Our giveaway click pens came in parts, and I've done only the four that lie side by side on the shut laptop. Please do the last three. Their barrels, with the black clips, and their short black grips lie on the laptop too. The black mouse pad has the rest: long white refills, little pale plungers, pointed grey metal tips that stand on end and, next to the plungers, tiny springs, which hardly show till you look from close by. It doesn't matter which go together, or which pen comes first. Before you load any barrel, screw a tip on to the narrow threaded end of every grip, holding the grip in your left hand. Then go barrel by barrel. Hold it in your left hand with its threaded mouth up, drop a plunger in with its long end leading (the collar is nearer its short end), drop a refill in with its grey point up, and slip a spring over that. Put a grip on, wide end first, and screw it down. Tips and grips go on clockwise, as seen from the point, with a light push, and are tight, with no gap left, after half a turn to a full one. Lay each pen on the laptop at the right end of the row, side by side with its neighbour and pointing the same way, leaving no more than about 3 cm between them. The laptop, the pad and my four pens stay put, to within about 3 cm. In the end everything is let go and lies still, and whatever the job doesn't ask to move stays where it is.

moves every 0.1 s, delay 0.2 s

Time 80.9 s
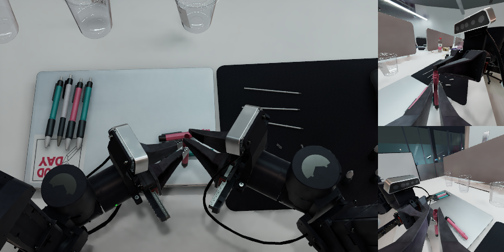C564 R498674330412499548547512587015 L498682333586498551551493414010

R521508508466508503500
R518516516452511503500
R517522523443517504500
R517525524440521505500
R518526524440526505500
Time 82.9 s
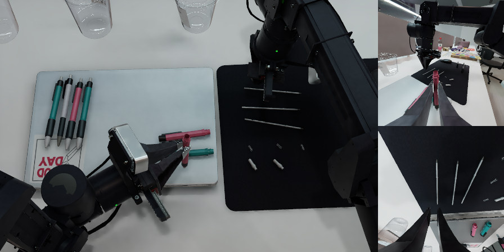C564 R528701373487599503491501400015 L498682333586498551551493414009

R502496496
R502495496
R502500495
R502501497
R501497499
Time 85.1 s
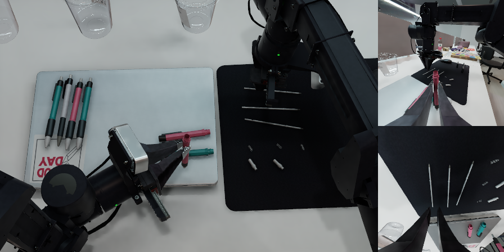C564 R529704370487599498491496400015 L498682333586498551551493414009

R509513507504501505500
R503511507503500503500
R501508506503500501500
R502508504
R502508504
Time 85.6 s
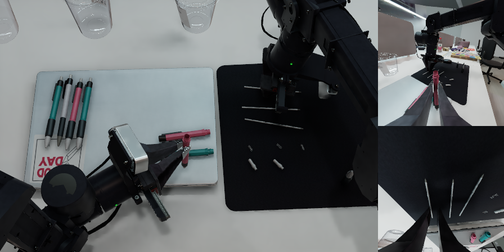C564 R533708371480598501489498401015 L498682333586498551551493414009

R502507503
R502507503
R502507503
R502508503
R502507503
R502507503
R502508503
R502507503
R502506503
R502506503501500498495
R502507503501500498495
R502507502500500498493
R502506501500500499494
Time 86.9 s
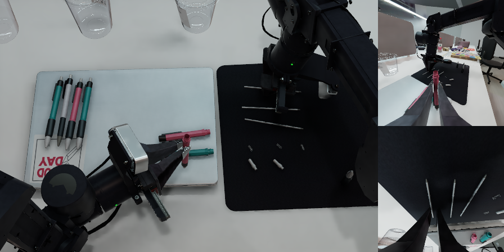C564 R533708372480598502489500401010 L498682333586498551551493414009

R502506499499500499495
R501506497
R501506497
R501506497
R501506497498500499504
R501506496
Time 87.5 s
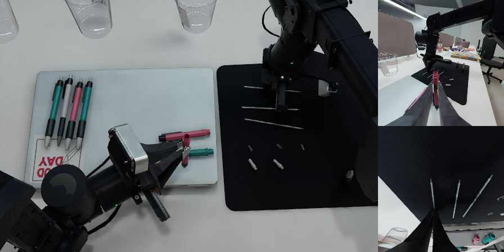C564 R533708373480598504489501401000 L498682333586498551551493414009

R501500496
R501493497
R499480495501495500500
R497467495506490502500
R492459492518477505500
R486457489527467508500
R480460491535458508500
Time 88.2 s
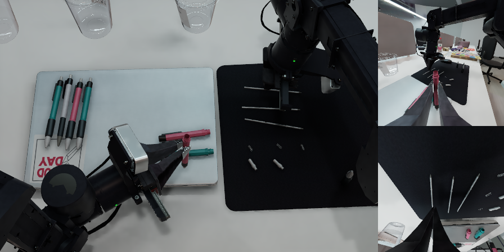C564 R532700369478598505502506400000 L498682333586498551551493414009

R478462493540454508500
R478463493543453506500
R478461493546454504500
R478460492549456502500
R477459491550457501500
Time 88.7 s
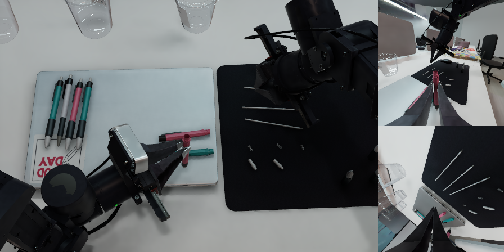C564 R523685360454582532558556440000 L498682333586498551551493414009

R478458490552459499500
R478457489554461498500
R478457488556465497500
R478457487558467497500
R476463482557471497500
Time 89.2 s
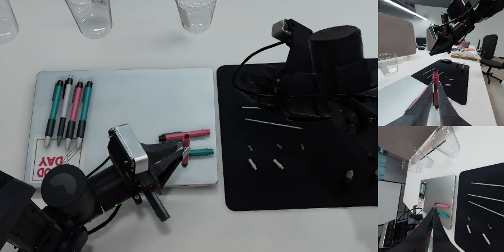C564 R514671351428552546568566533000 L498682333586498551551493414009

R474468478556474497500
R470480472544481498500
R468487468533488500500
R474492474520494501500
R483493484511499502500
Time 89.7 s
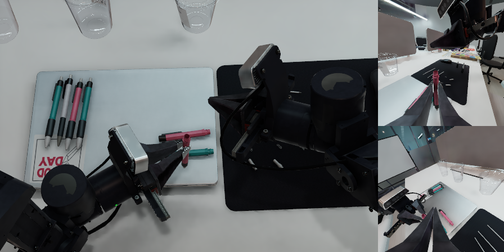C564 R502666336412524542546520586000 L498682333586498551551493414009

R493492495506501502500
R498491500504501502500
R500490502504501502500
R500490502503501502500
R500490502503501502500
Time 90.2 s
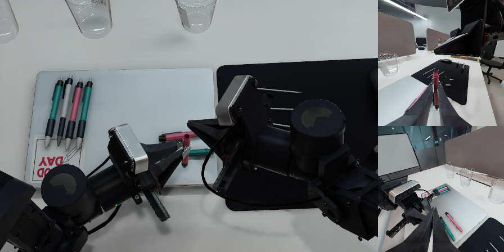C564 R498666332412521542545514588000 L498682333586498551551493414009

R500493501
R500495501
R499498500
R500499500
hold
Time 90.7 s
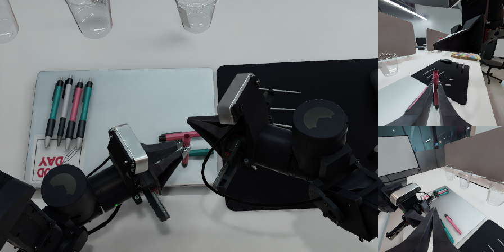C564 R498664332412519543545512588000 L498682333586498551551493414009

hold
hold
R500500500500500500518
R500500500500500500518
R500500500500500500512
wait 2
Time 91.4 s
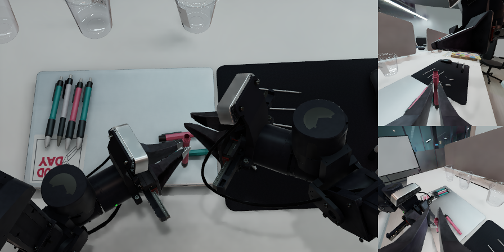C564 R498664332412518543545512588017 L498682333586498551551493414009

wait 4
R502501503494502501500
R504501506488504501500
R510509513472511502500
R515517517458517503500
R519525521448524504500
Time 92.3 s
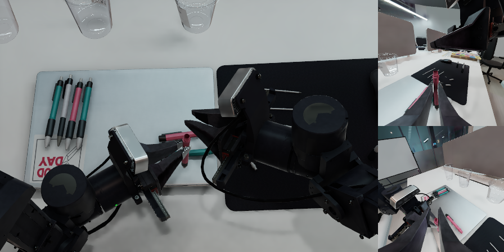C564 R499664335414523545550525583017 L498682333586498551551493414009

R520530522443527504500
R522534521442532504500
R523534519443534504500
R523533519446538503500
R523533518447540502500
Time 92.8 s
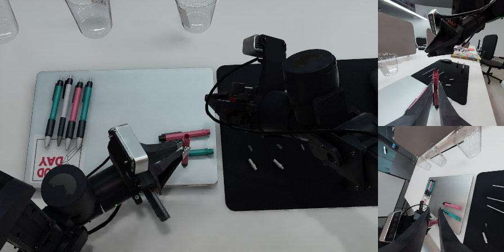C564 R507672348432557546569572511017 L498682333586498551551493414009

R524532518450544500500
R524532516451545498500
R525531515454548496500
R526532513455549494500
R528532514460547492500
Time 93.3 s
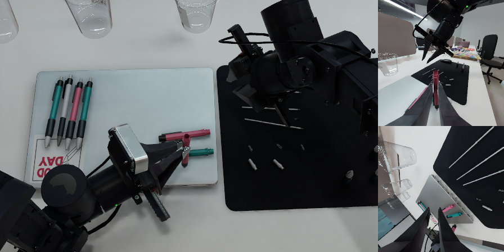C564 R516685362459587529543546422017 L498682333586498551551493414009

R528532514464543491500
R525527509475530492500
R520522502483518494500
R512511497491508496500
R505505493494503498500
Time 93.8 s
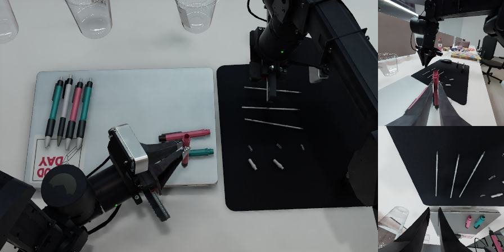C564 R527697373478597507494506400017 L498682333586498551551493414010

R503502493496500499500
R502503494497500499500
R502504493496500499500
R502503494497500499500
R501502495
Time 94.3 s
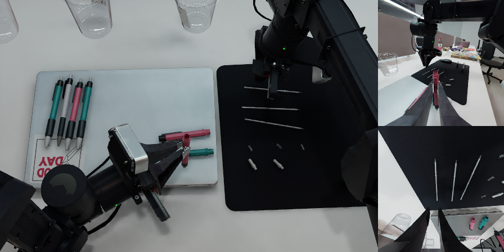C564 R529698373481598504489502401017 L498682333586498551551493414010

R501501497
R500498500
R500497500
R500498500
hold
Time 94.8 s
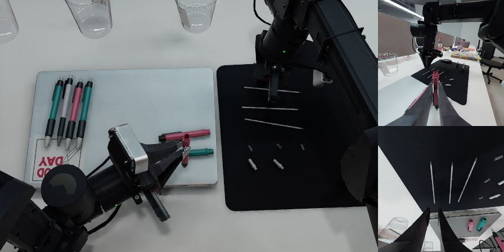C564 R529700372481598502489500401017 L498682333586498551551493414010

hold
hold
R503503500
R506507500
R510515502
R511520504
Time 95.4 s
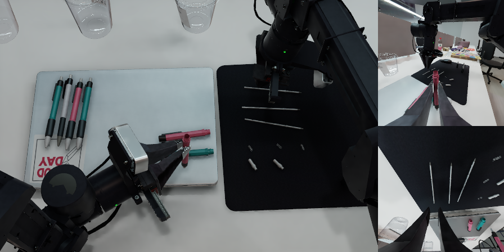C564 R530700371481598501489499401017 L498682333586498551551493414010

R508520505
R504517505
R500510504
R499505502
R499503501
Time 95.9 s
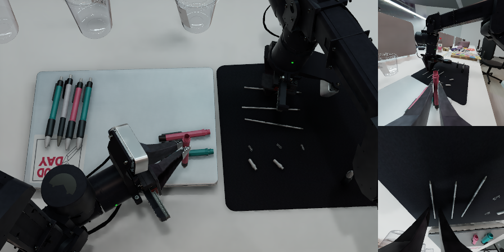C564 R534708372482598502489499401017 L498682333586498551551493414010

R500502501
R500502500
R500502500
R500502501
R499502501
R500502500
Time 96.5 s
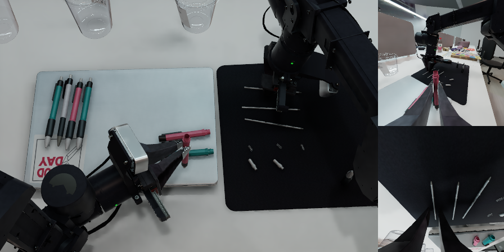C564 R533708373481598502489500401017 L498682333586498551551493414009

R500502500
R500502500
hold
hold
hold
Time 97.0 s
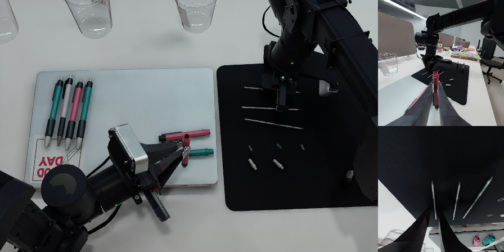C564 R533708373481598503489500401017 L498682333586498551551493414009

hold
R500503499
R500505499
R500504499
R500504500
R500504499
R500504499
R500504500
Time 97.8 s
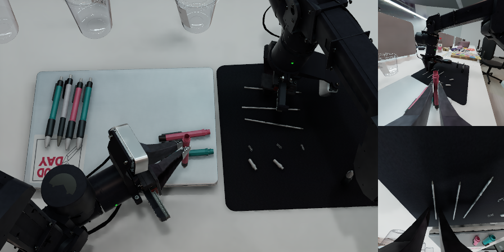C564 R533708373481598503489501401017 L498682333586498551551493414009

R500504499
R500504499
R500504500
R500504499499500500494
R500504499499500500494
R500504499499500500491
R500504498498500499493
R501503498498500499495
R501503498
R501503497
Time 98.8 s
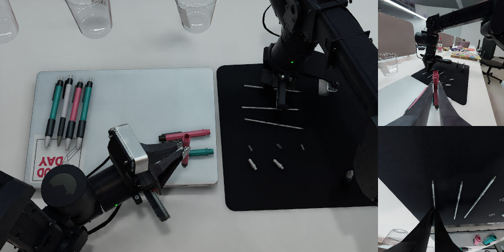C564 R533708374480598503489501401002 L498682333586498551551493414009

R501503497
R501503497
R501503497
R501503497
R501497497
R501490497
R499477495503495500500
R496464495508489502500
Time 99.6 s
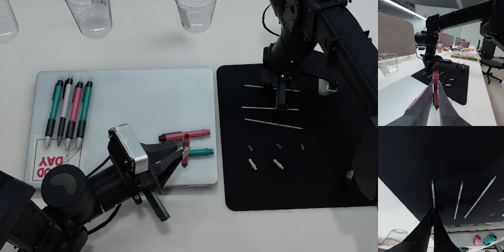C564 R533708373481598501489499401002 L498682333586498551551493414009

R490454495520476506500
R485452493528465508500
R480455492536457509500
R477457492541453508500
R477456493544453506500
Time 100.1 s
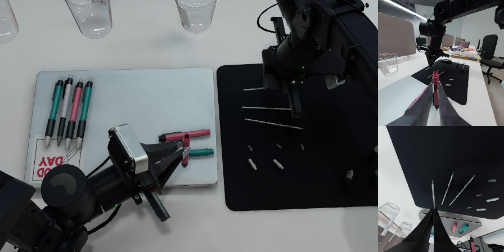C564 R530696366473595512521518404002 L498682333586498551551493414009

R477454494546454505500
R477454493549456502500
R477454492551457501500
R476452491553459499500
R477451490554461499500
